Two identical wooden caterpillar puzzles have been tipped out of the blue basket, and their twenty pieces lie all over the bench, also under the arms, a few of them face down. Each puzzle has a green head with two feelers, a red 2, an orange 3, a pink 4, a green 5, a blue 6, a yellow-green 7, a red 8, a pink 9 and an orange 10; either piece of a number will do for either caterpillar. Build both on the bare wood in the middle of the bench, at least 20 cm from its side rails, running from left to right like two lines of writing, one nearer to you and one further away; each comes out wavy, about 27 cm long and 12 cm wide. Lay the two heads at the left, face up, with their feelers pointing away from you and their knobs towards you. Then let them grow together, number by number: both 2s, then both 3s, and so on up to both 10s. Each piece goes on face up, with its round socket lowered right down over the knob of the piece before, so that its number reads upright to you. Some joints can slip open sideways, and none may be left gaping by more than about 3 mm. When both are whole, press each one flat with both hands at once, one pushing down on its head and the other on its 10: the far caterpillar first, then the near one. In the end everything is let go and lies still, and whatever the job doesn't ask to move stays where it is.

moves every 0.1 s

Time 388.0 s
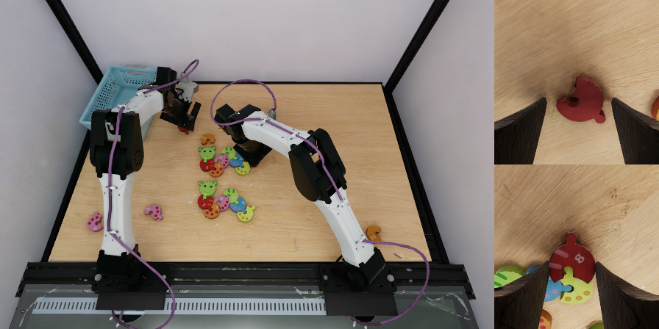C559 R503708378529590531568503427049 L441710416522587544589500455073

R503506502
R503506502
R503506502
R503504502
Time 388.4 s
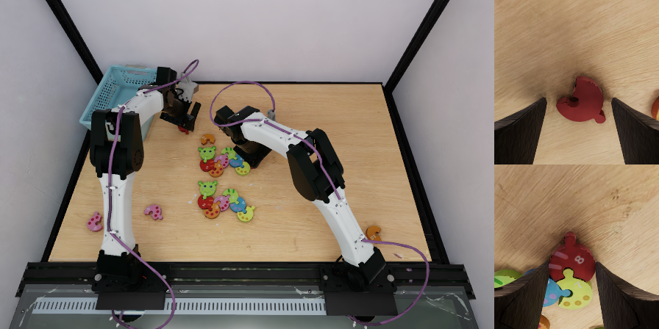C559 R503710378530590531569501427050 L441710416522587544589500455073

R502498502
R502497502
R502497502
R502497502
R502497501
R502497501
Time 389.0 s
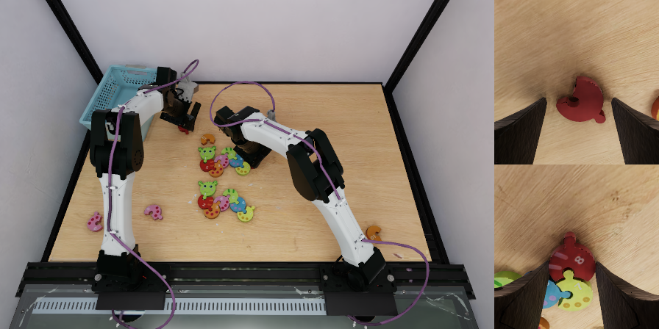C559 R504710378531590531569501427049 L441710416522587544589500455073

R501497500
R500498500
R500498499
R500498500
R500496500500501501526 L500500499500500500463
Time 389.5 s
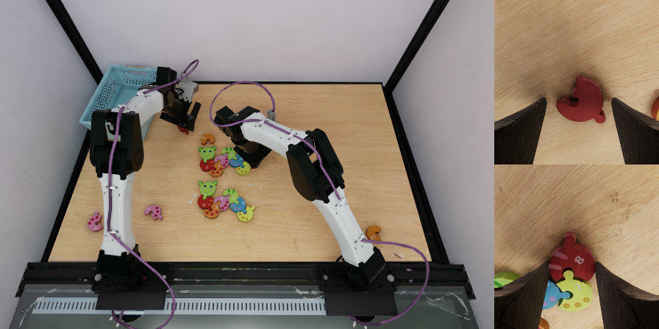C559 R504710378531590531569501427052 L441710416522587544589500455067

R499494501501501502526 L500500500500500500463
R499492501501500502520 L499500499500500500474
R499491501 L500500499500500500487
R501477504502500503500 L500491500501500500487
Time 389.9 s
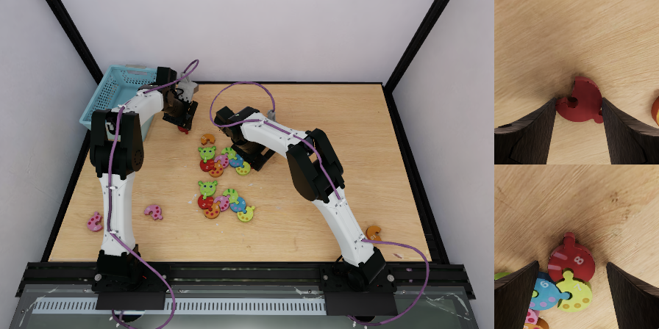C559 R504710378531590531569501427075 L441710416522587544589500455049

R501463507504500505500 L500481500502500500487
R500456509505500506500 L500467502505500500490
R500451511506500507500 L501452504507500499490
R499452511506500507500 L501442506509500499490
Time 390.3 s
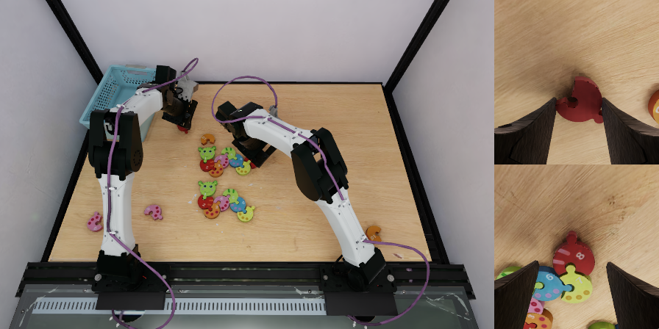C559 R504704380529590533568505427075 L441707416522587544589500455049

R494463509504498510500 L502442508510500498490
R491472507501497513500 L504448508510499497490
R490475503497495518500 L509461504509497492490
R490475500494494522500 L515471500507496488490
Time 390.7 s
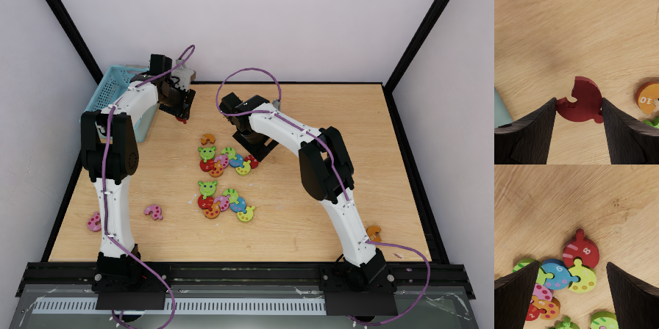C559 R504700381524591534569509428075 L441696417523583550590502456049

R491473496491492526495 L522474493506493481490
R490469495490491529495 L528474488505492476490
R488468494490490531494 L532471485505491472490
R487467493490490532500 L535465485506490470490
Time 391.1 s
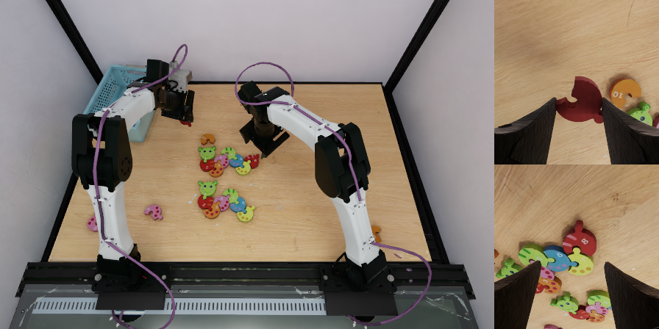C559 R506695381502597524569516429069 L446693411533578553592485465049

R487467492490490533500 L536463486507490469490
R487467490489490533500 L537463485507490469490
R488465490489490533500 L539464485506491469490
R488462490490490533500 L541465484506491469490
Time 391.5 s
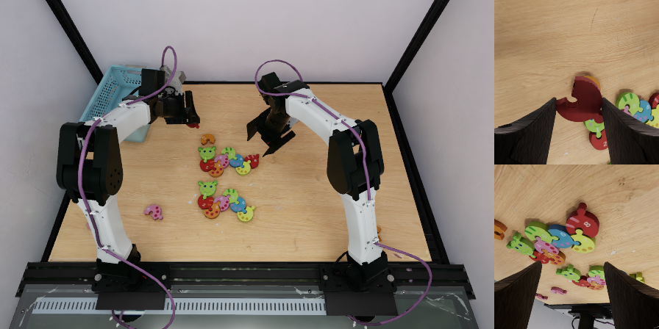C559 R507691380478597512566524429069 L454688404544568559590463476049

R488460489490490533500 L540466484506491469490
R489458487489490534500 L538467484506491469490
R489461487489490534500 L536467484506491469490
R489464489488490534500 L534466485506490469490
